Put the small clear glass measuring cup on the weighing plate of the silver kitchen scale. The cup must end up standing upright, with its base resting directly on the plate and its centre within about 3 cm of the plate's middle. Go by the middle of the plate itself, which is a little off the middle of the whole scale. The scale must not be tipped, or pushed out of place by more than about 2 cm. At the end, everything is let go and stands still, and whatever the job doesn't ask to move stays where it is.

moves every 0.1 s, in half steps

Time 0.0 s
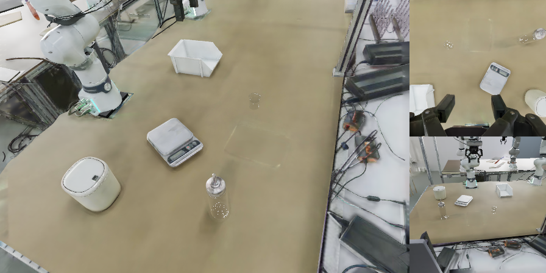C548 R480570422499600499460499408064e372516468

R516520507
R532540516
R545558522
R544556520
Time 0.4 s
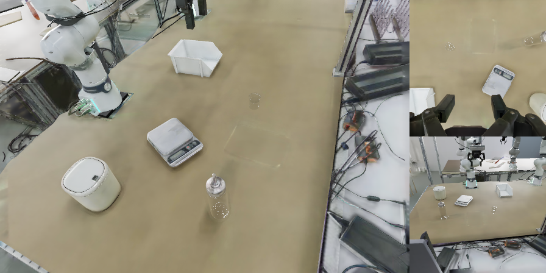C548 R487579425499600499460499408064e375517467

R542550520
R543552521
R543554521
R542554520
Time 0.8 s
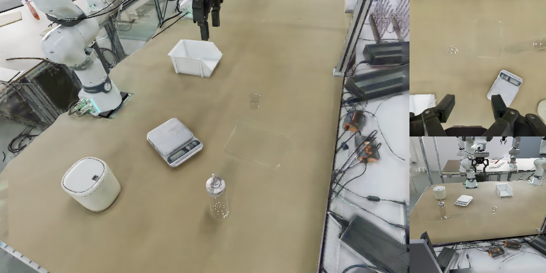C548 R495590429499600499460499408064e381518466

R525530511
R525530511
R530538512
R543558521
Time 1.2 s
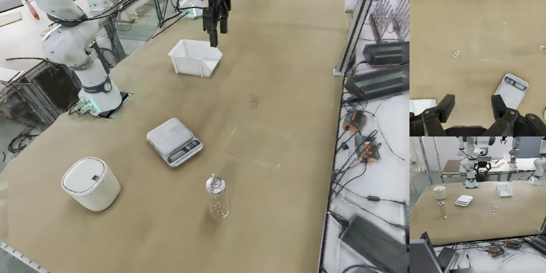C548 R500596432499600499460499408064e385519466

R545564522
R540554516
R540550516
R541554518
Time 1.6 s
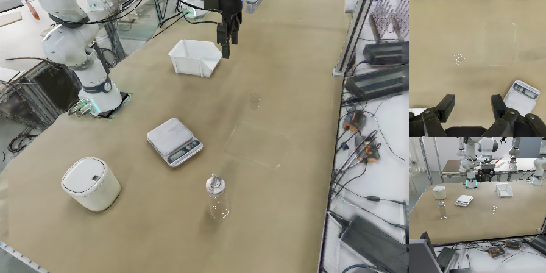C548 R510610437499600500460499408064e394523464

R541556518
R540556516
R539554514
R540556516501500497500
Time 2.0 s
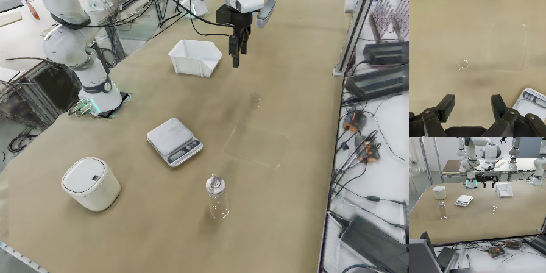C548 R517621440499600500460499408064e401527463

R538556517
R521532508
R521532508
R527542510
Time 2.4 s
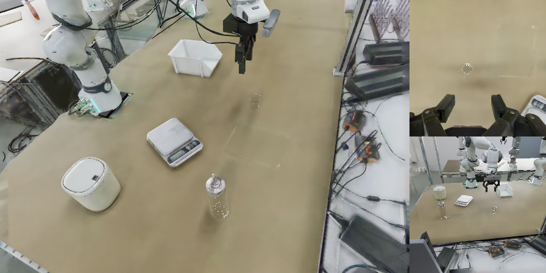C548 R522630443500600500460500408064e406530463

R538566517
R539570514
R532558511
R524550509
